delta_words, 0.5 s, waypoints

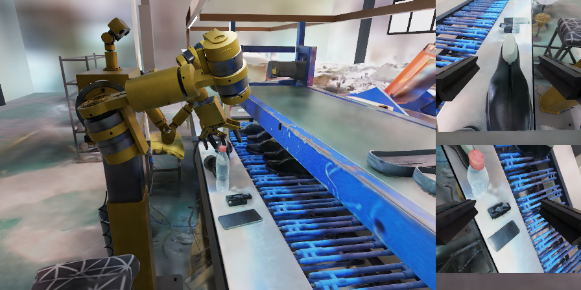R 42 370 1015, 39 84 37, 91 -32 -25, 91. L -7 523 1378, 27 49 -83, -95 0 -31, 89. Camera 644, 0 34 94, 100 0 0

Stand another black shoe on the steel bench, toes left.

done
